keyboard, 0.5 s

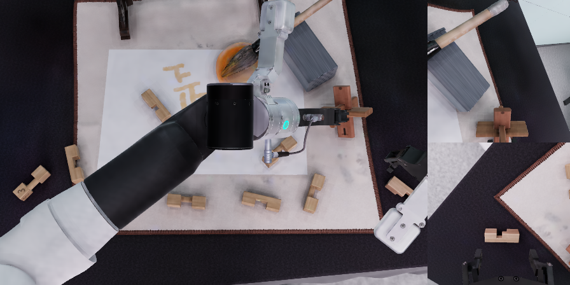R 289 791 193, 0 100 0, -76 0 65, 70. L 167 794 301, 64 71 29, 77 -59 -24, 28. Camera 860, -2 95 31, 100 2 0

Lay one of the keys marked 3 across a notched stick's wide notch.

L> a84 r25 s28 i3 e2 j2
